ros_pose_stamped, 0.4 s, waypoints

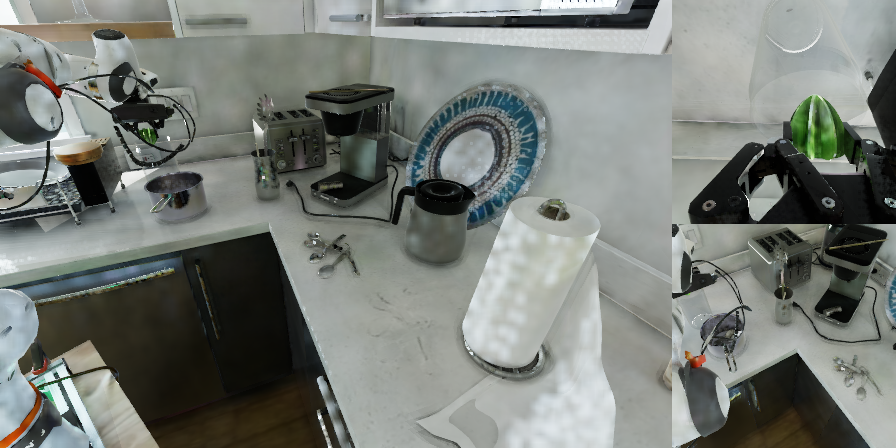R 547 652 209, 20 45 -87, -91 42 1, 48. Camera 147 -557 527, 63 57 -53, 66 -75 -1
pose: {position: {x: 0.5467, y: 0.6521, z: 0.2088}, orientation: {x: -0.520, y: 0.816, z: 0.141, w: 0.210}}
gripper: {position: 0.0481}

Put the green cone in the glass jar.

pose: {position: {x: 0.5583, y: 0.6597, z: 0.1726}, orientation: {x: -0.515, y: 0.825, z: 0.125, w: 0.198}}
gripper: {position: 0.0077}
